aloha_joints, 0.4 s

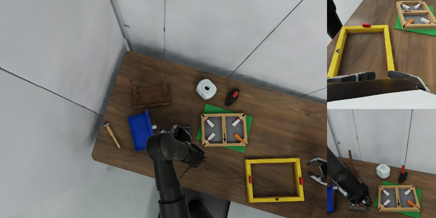R joints -11 -69 19 -17 3 13 23, 378 -302 111, -18 73 -66, 97 24 1, 22, tips -54 131 169, -50 172 166, -38 120 98, -57 127 97, -78 130 93. L joints -86 42 -130 -24 46 -2 -69, 369 381 90, 9 100 4, 3 4 -100, 26, tips 61 129 171, 57 176 164, 42 123 105, 60 125 99, 80 126 100. Camera 303 350 1218, 14 4 -99, 27 -96 0
[-1.507, 0.740, -2.274, -0.413, 0.802, -0.043, -1.202, 0.27, 0.061, 0.129, 0.171, 0.057, 0.176, 0.164, 0.042, 0.123, 0.105, 0.060, 0.125, 0.099, 0.080, 0.126, 0.100, -0.183, -1.200, 0.331, -0.298, 0.044, 0.234, 0.404, 0.23, -0.054, 0.131, 0.169, -0.050, 0.172, 0.166, -0.038, 0.120, 0.098, -0.057, 0.127, 0.097, -0.078, 0.130, 0.093]

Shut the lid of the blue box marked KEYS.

[-1.536, 0.713, -2.321, -0.411, 0.789, -0.014, -1.172, 0.34, 0.061, 0.129, 0.171, 0.057, 0.175, 0.164, 0.042, 0.123, 0.105, 0.060, 0.125, 0.099, 0.080, 0.126, 0.100, -0.183, -1.200, 0.331, -0.298, 0.044, 0.234, 0.404, 0.29, -0.054, 0.131, 0.169, -0.050, 0.172, 0.166, -0.038, 0.120, 0.098, -0.057, 0.127, 0.097, -0.078, 0.130, 0.093]
